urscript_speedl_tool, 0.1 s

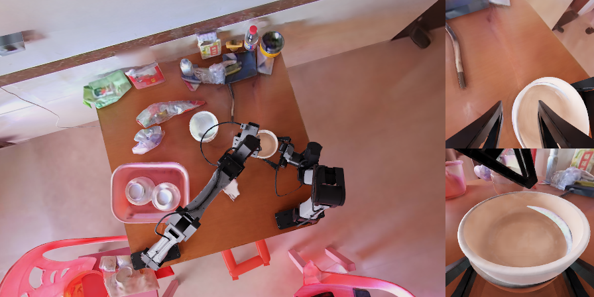R 188 1426 97, -88 26 39, 41 3 91, 97. L 110 1363 143, 37 75 55, 92 -21 -32, 44. Camera 1461, -1 100 7, 100 1 0

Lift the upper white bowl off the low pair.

speedl(in_tool([0.004, 0.000, 0.000, 0.00, 0.00, 0.00]), a=5) # right
rq_move(0) # right
speedl(in_tool([-0.021, -0.007, 0.024, 0.00, 0.00, 0.00]), a=5) # left
rq_move(144) # left
